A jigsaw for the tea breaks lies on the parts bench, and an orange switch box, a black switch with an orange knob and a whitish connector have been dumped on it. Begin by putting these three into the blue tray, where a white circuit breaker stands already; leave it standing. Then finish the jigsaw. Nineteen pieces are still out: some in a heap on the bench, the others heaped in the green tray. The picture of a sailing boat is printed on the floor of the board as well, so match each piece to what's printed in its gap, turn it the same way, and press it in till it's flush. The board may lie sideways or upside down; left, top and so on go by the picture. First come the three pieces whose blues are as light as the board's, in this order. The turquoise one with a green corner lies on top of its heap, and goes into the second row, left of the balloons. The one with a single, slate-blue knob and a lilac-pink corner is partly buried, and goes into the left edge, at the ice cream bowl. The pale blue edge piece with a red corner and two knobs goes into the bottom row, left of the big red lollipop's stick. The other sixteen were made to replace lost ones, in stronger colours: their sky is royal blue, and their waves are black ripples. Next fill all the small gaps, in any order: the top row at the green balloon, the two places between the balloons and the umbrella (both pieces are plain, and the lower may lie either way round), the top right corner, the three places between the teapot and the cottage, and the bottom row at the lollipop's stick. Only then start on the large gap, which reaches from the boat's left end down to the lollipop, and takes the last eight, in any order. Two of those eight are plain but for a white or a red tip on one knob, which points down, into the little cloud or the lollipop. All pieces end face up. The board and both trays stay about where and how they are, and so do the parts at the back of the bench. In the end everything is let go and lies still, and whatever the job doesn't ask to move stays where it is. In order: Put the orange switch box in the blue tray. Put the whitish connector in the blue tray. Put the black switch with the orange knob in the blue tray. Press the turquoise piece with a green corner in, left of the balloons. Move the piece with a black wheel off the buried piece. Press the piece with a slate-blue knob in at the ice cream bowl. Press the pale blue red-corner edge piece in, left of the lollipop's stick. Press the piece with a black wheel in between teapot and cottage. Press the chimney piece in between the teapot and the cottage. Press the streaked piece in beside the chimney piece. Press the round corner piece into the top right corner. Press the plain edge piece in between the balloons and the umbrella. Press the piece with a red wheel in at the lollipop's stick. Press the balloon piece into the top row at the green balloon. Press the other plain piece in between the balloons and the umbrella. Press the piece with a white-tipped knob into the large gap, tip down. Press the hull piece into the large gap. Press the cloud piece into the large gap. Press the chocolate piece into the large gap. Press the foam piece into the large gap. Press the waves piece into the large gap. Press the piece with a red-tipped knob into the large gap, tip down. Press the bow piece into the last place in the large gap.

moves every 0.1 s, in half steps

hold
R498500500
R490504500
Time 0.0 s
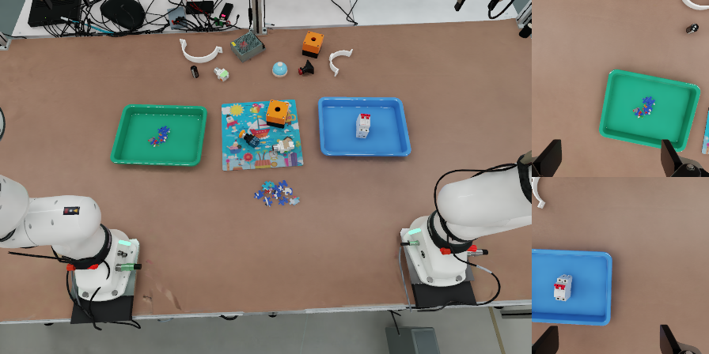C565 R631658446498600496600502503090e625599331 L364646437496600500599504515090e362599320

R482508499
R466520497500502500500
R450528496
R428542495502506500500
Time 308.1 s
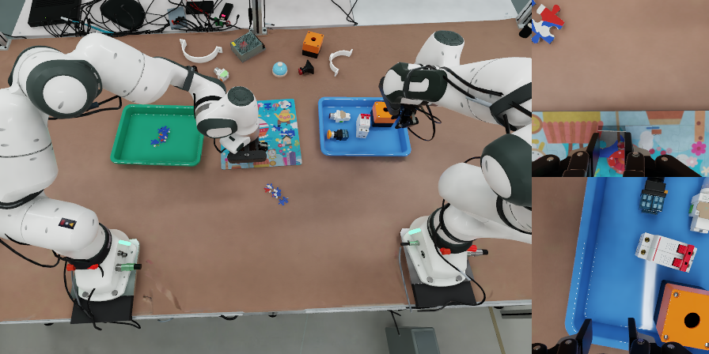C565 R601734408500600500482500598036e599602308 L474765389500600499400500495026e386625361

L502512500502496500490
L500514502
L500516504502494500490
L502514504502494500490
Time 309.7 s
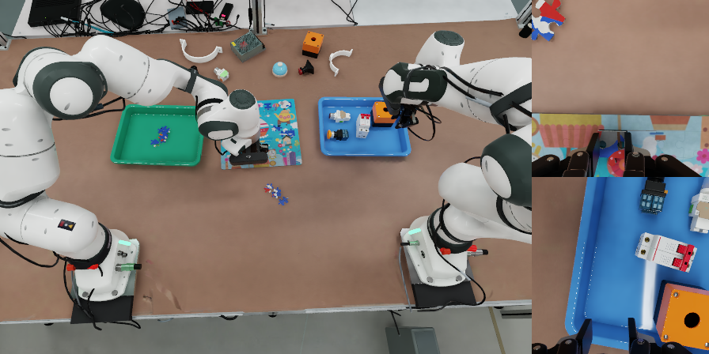C565 R601734408500600500482500598036e599602307 L475768389500600500400500492026e387626361

hold
hold
hold
L498500500498500500514
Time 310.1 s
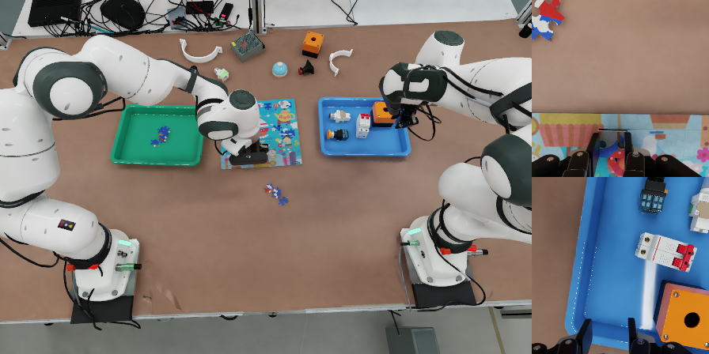C565 R601734408500600500482500598036e599602307 L474768389500600500400500492026e387626361

L498500498498500500507
L498500498498500500507
hold
hold
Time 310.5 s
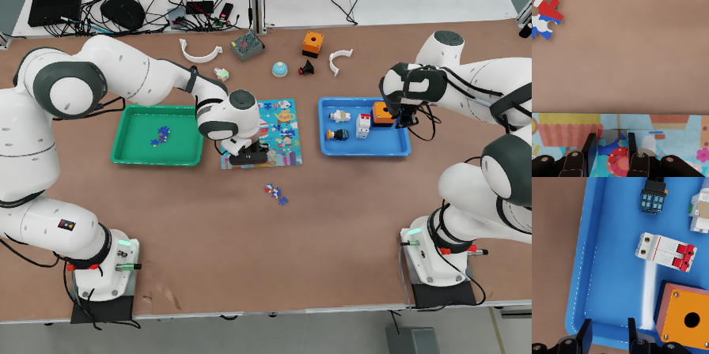C565 R601734408500600500482500598036e599602307 L474768390500600500400500492033e387626361

hold
hold
hold
hold
hold
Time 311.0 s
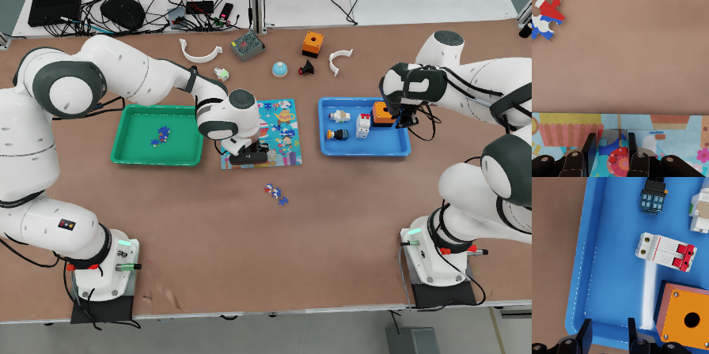C565 R601734408500600500482500598036e599602307 L474768389500600500400500492033e387626361

hold
L498496500
L498492500
L498488500
L498486500
L496488500
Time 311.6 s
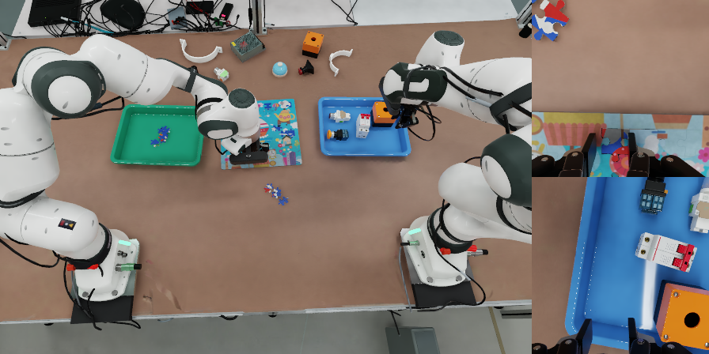C565 R601734408500600500482500598036e599602307 L475767389501600499400501492033e386626361

L494488500
L494492500500500502473
L492496500500500502473
L492498500500500502474
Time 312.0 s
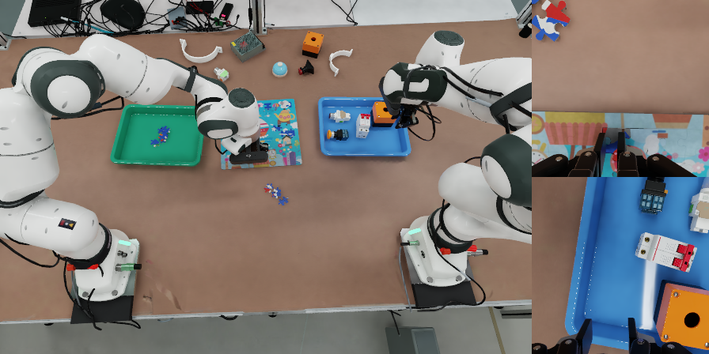C565 R601734408500600500482500598036e599602307 L475767389501600499400501492010e386626361

L492500500500500502491
L492504500
L494506500
L494508500
L494510500
L494510500
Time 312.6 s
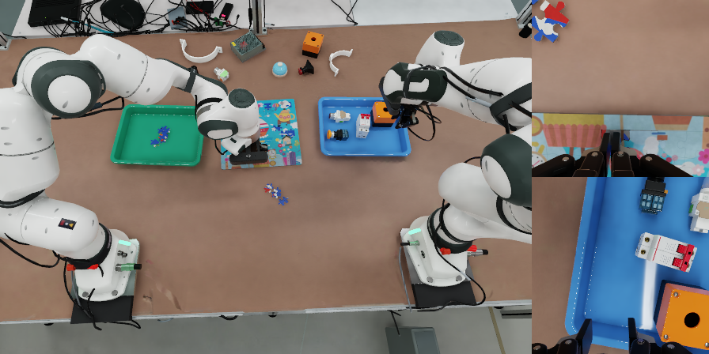C565 R601734408500600500482500598036e599602307 L475767389501600499400501492006e386626362

L494510502
L496508502
L496506504
L496506504
L498506504
L498506504
L498506504
L498506504
L498504504
L498504504
L498504504
L498504504
L498504504
L498504504
L500506502
L500506500
L500506500502494502494
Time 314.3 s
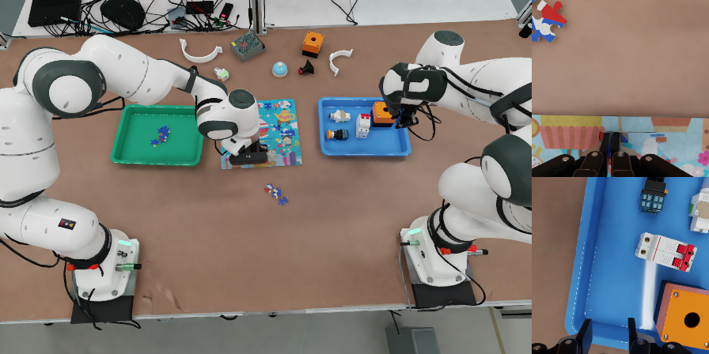C565 R601734408500600500482500598036e599602307 L475768389501600499400500492006e386627362

L500508500502488502514
L500508500502502502500
L500508500502518502500
L496510498502512502491
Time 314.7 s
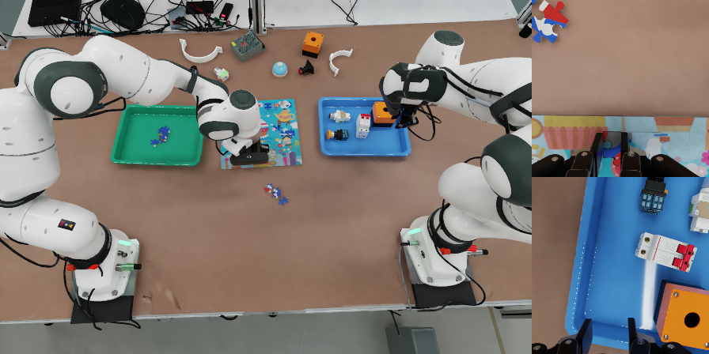C565 R601734408500600500482500598036e599602307 L476768389501600499400500494020e387627362

L494510500500500502486
L494506500500494502486
L494504500
L496504498
L496504498
L496504498
L496504498
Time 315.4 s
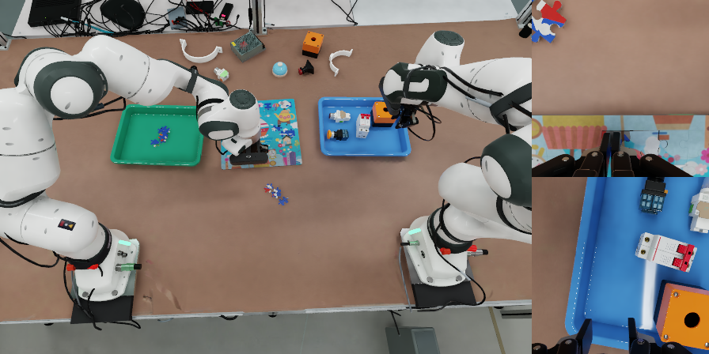C565 R601734408500600500482500598036e599602307 L475768389500600500400500494006e387627362

L496504498
L496504498
L496504498
L496504498
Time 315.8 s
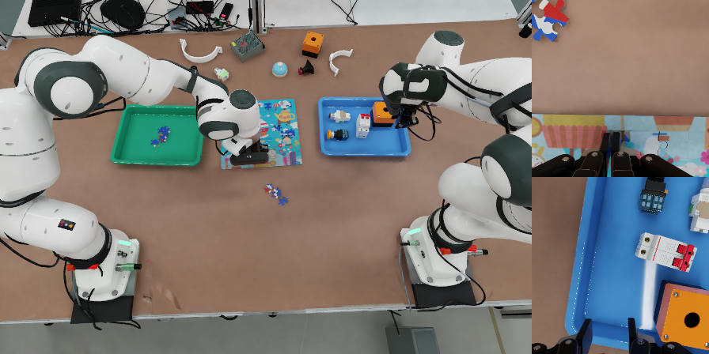C565 R601734407500600500482500598036e599602307 L475768389500600500400500492006e387627362

L496504498
L496504498
L496504498
L496504498
L496504498
L498496500
L500490500
L500482500
L500476500
L498468500
L496458498
L498452498
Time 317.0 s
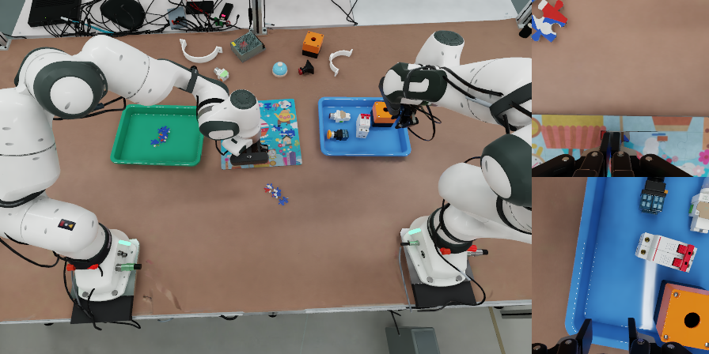C565 R601734407500600500482500598036e599602307 L475768389500600499400500492006e387626361

L498446500
L498450500
L496456500
L496464498500502500529
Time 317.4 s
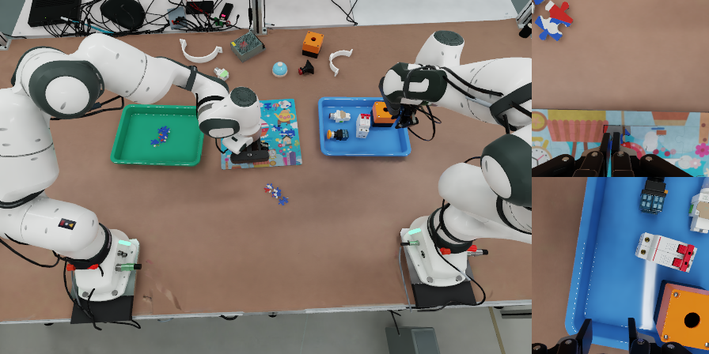C565 R601734407500600500482500598036e599602307 L475765389499600500400499491006e386625361

L496468496500502500529
L496468496500502500528
L496468496500502500514
L494472496
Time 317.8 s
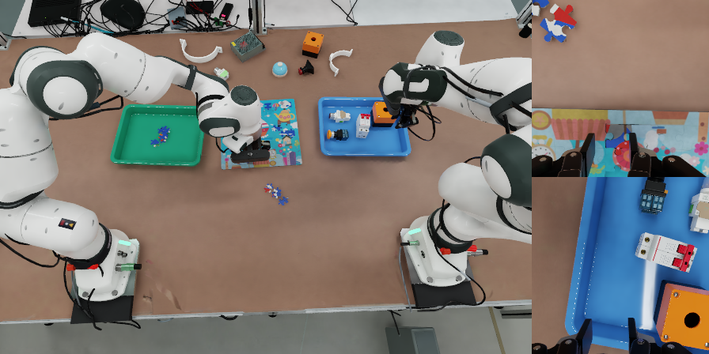C565 R601734407500600500482500598036e599602307 L476764389500600500400500491035e386625360

L492478498
L492490498
L494498498
L498504498
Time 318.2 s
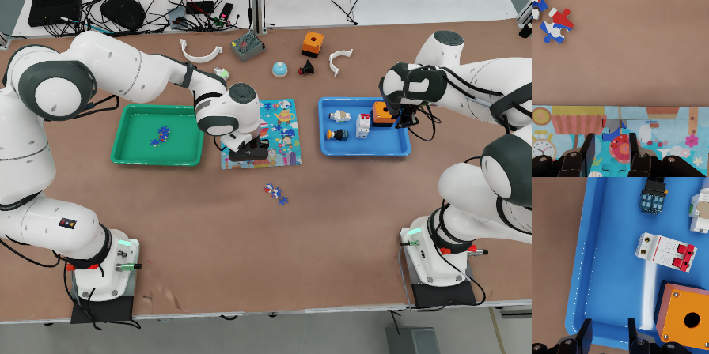C565 R601734407500600500482500598036e599602307 L475760389499600501400499492035e385622358

L502506498
L504504500
L506504500
L506504500
L506504500
L506504500
L506504500
L506504500
L506504500
L506504500
L504504500
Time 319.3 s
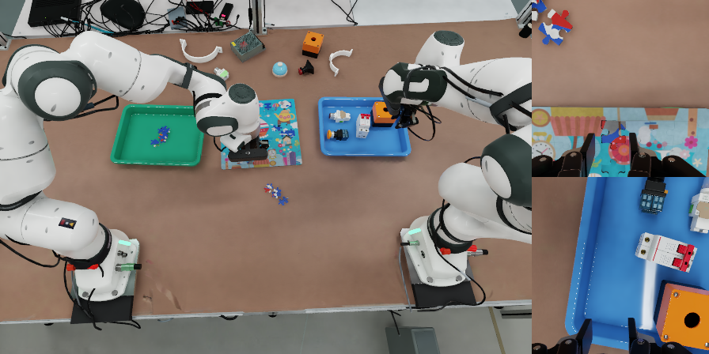C565 R601734407500600500482500598036e599602307 L474761389499600500400499492035e385622358

L504504500
L504504500
hold
hold
L502500504
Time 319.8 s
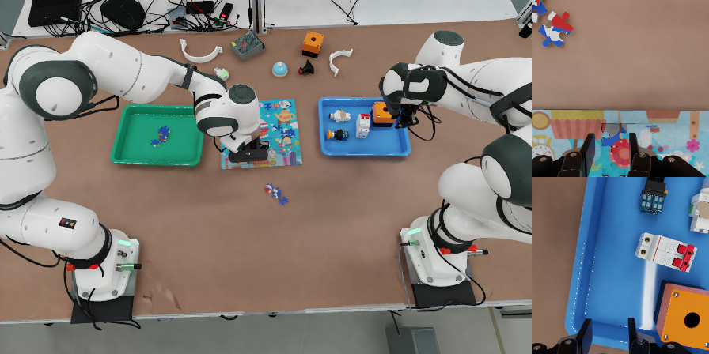C565 R601734407500600500482500598036e599602307 L475761388499600500400499492035e385622358

L502498504
L502498504
L502498504
hold
hold
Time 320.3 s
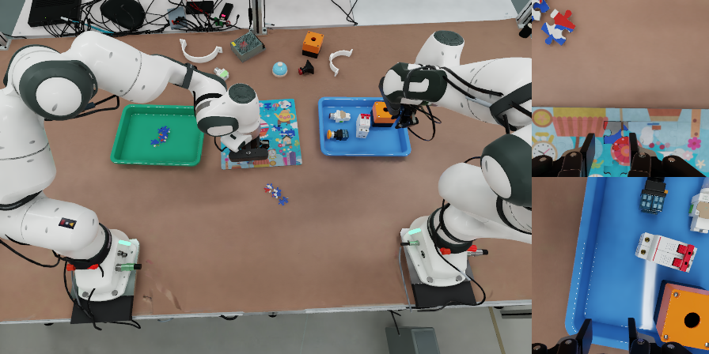C565 R601734407500600500482500598036e599602307 L475761389500600500400500492035e385622358

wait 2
L498500500
L496500500
L492498502500496500500
L486496503500492500500
L474492505500482500500
L464486506500474500500
L446480508500462500500
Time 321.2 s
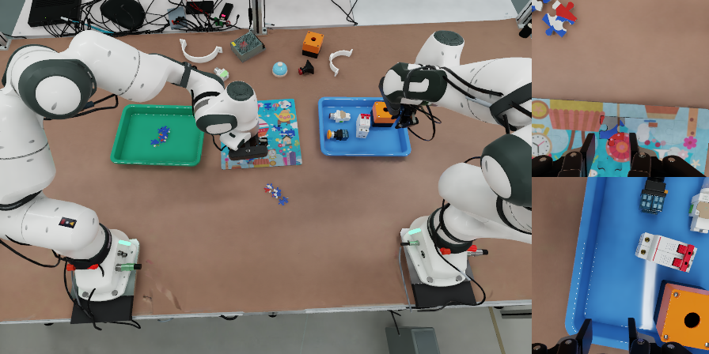C565 R601734407500600500482500598036e599602307 L473761391500600499401500485035e384622359

L430472505502454500500
L410462506504442500500
L394454507506434502500
L375446511506424504514
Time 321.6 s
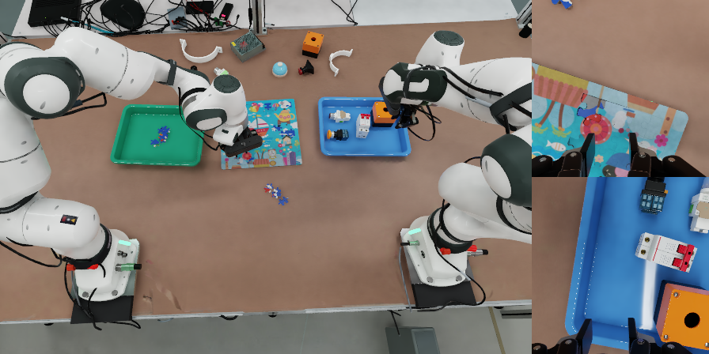C565 R601734407500600500482500598036e599602307 L464759393501600496409499458035e379618356

L363444512506416504514
L351446514508406504514
L343450513508400504500
L337460513508396506500
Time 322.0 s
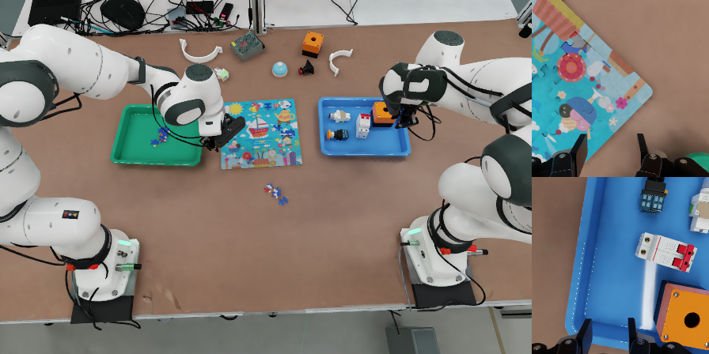C565 R601734407500600500482500598036e599602307 L449754397502600496433498426049e374610347

L333466515508392506500
L333478517508390506500
L333488519508388506500
L337500517508390506500
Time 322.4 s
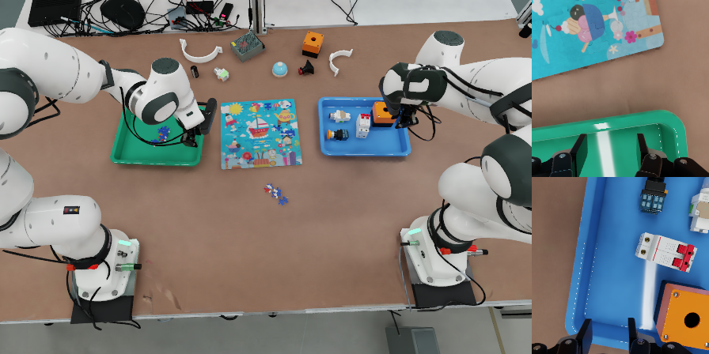C565 R601734407500600500482500598036e599602307 L423752402501600496488496401049e369604337

L343510515508392506500
L355520514508398504500
L365526512506402504500
L377528511506410502500
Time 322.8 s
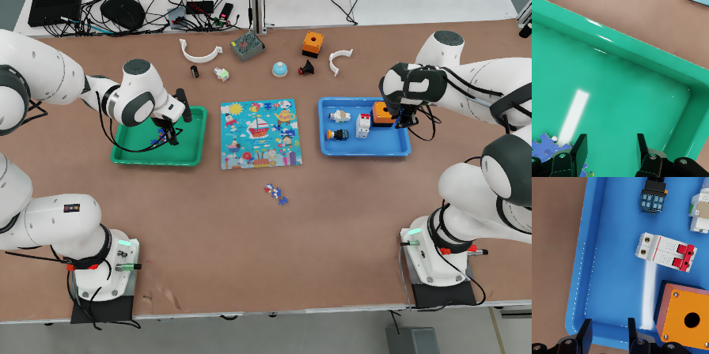C565 R601734407500600500482500598036e599602307 L405755406501600497534497406049e366604336

L387532509506418502500
L404536508504430502500
L418540506504438502500
L436540505504452502500
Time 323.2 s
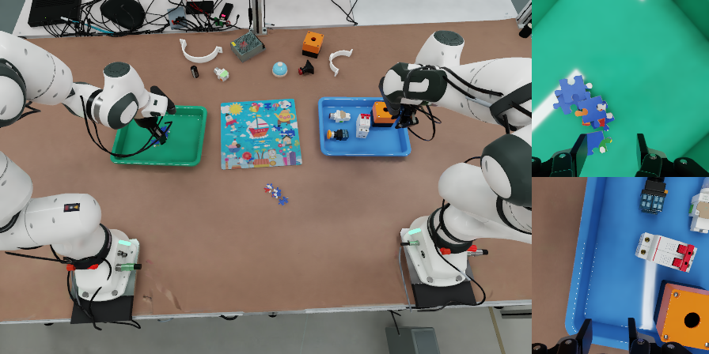C565 R601734407500600500482500598036e599602307 L388760408501600498570498429049e362605339

L448540504504460502500
L462534500502470502500
L472526499502478502500
L484518501504486502500
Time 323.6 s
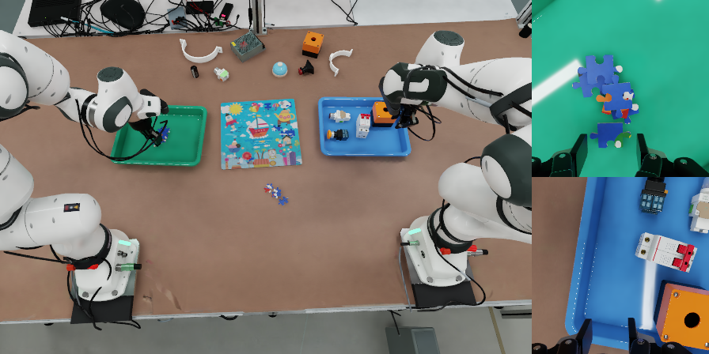C565 R601734407500600500482500598036e599602307 L382765408502600498580497440049e360607343

L492510504504492504500
L496506504504496504500
hold
hold
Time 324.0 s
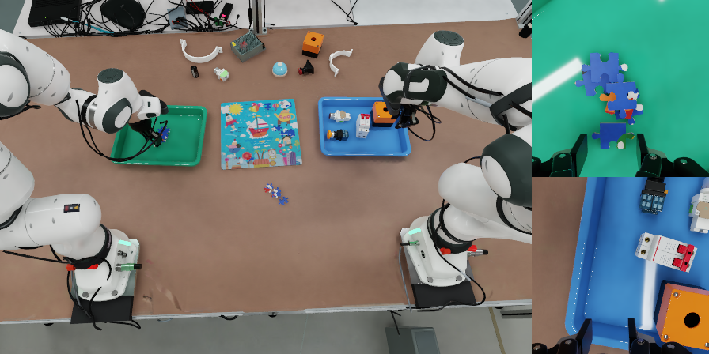C565 R601734407500600500482500598036e599602307 L381766408501600498581498442049e360607344

hold
hold
hold
hold
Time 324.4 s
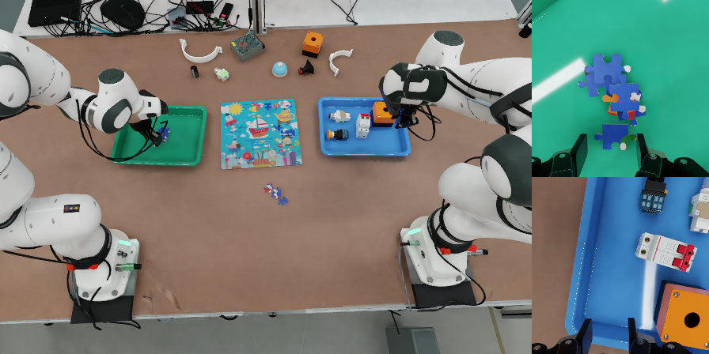C565 R601734407500600500482500598036e599602307 L381766409500600499582500442049e360607344

hold
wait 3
L502500496
L504502496500502500500
L506504496500504500500
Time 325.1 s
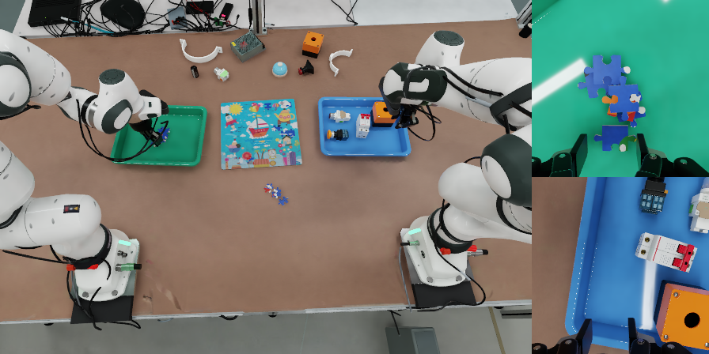C565 R601734407500600500482500598036e599602307 L381767409500600500582500442049e360607344

L506506498
L504506498
L502508500
L500508500
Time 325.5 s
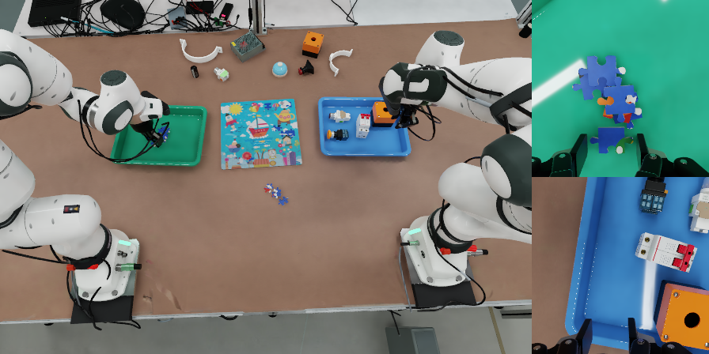C565 R601734407500600500482500598036e599602307 L382768409500600500581500441049e361608345

L500506500
L500506500
L500506500
L500504500
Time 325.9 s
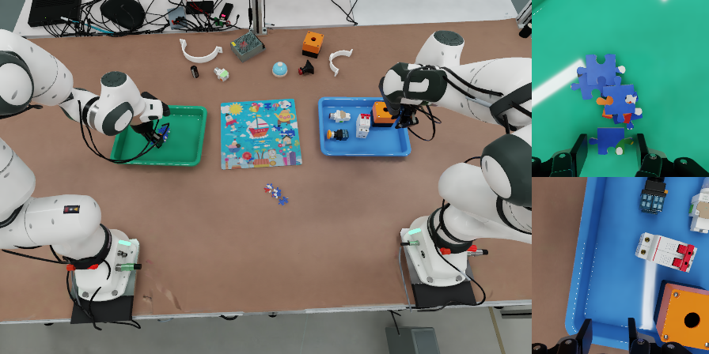C565 R601734407500600500482500598036e599602307 L382769409500600500581500441049e361608346

L500504500
hold
hold
hold
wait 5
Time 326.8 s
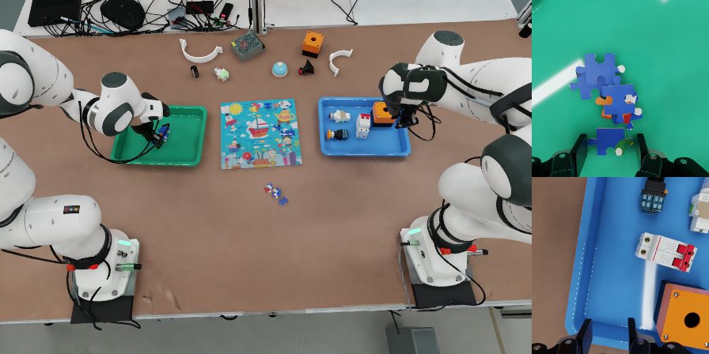C565 R601734407500600500482500598036e599602307 L382769408500600500581500441049e361609346

L500498502500500500483
L500498502500500500483
L500496502500500500484
L500494498500500500491
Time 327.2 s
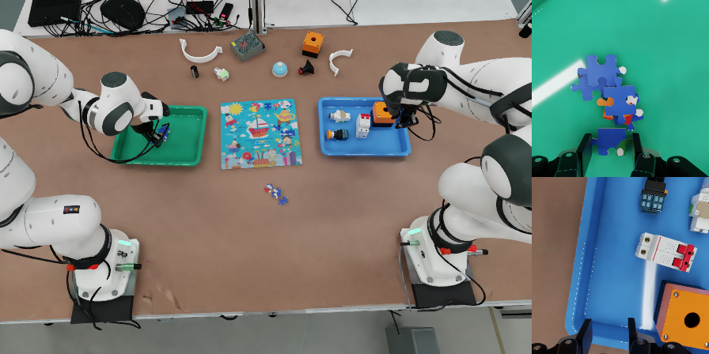C565 R601734407500600500482500598036e599602307 L382769409500600500581500441041e361609346

L500490498500500500491
L502484500500500500491
L510474502
L516466505500498500490
L530454511500492500490
L539444514498488500490
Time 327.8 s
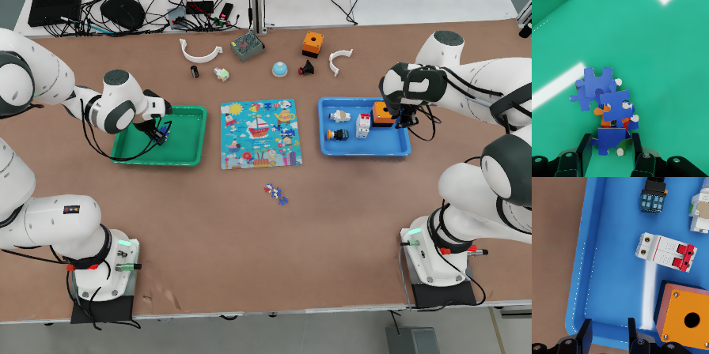C565 R601734407500600500482500598036e599602307 L385767411500600501581500442041e361608346

L557436521498484500490
L571430525496480500490
L593430532496476500490
L608432537496474500490
